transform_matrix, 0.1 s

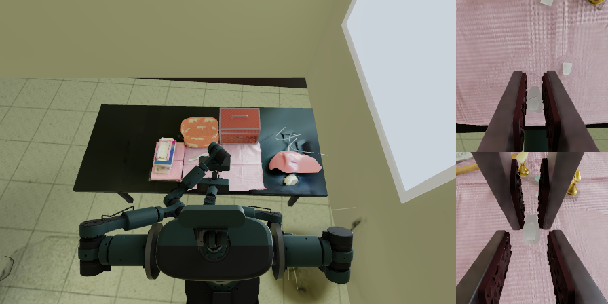R 419 30 61, 70 -5 -71, -6 -100 1, 21. L 446 27 60, 0 -2 -100, -5 -100 2, 9. Camera -102 -40 1308, 48 0 -88, 1 -100 0
right matrix: 0.707 -0.056 0.705 0.419 -0.034 -0.998 -0.045 0.030 0.706 0.008 -0.708 0.061; gripper: 0.021
left matrix: 0.999 -0.048 0.000 0.446 -0.048 -0.999 -0.019 0.027 0.001 0.019 -1.000 0.060; gripper: 0.009

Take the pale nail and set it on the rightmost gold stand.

right matrix: 0.708 -0.059 0.703 0.420 -0.036 -0.998 -0.047 0.029 0.705 0.008 -0.709 0.058
left matrix: 0.999 -0.049 0.000 0.447 -0.049 -0.999 -0.019 0.027 0.001 0.019 -1.000 0.060; gripper: 0.004
